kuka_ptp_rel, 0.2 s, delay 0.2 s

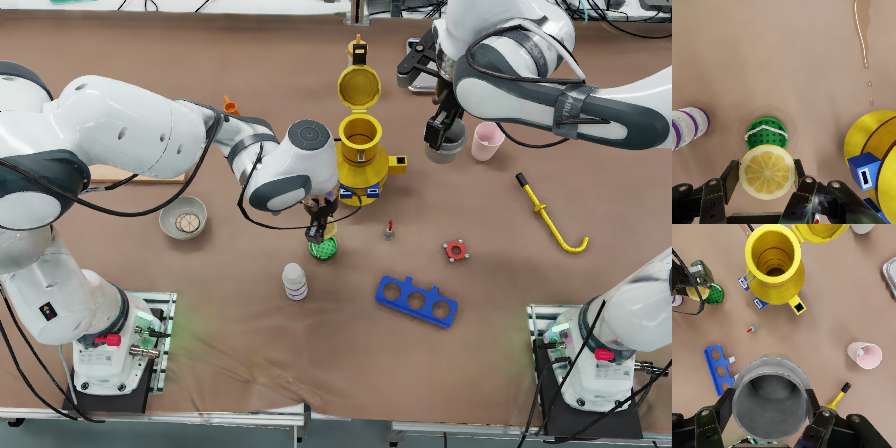R joints 36 -17 13 -123 2 106 -8, 300 -171 364, 0 -1 -100, 83 -56 1, 70. L joints -52 8 -13 -138 -3 148 -137, 217 63 114, -1 -3 -100, 96 -27 0, 56. Camera -285 17 1158, 44 2 -90, 3 -100 -1

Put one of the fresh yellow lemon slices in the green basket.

R: GRIP(30.2)
L: PTP_REL {A1 -0.42, A2 0.34, A3 -0.10, A4 0.47, A5 0.22, A6 0.19, A7 -0.95}
L: GRIP(44.7)
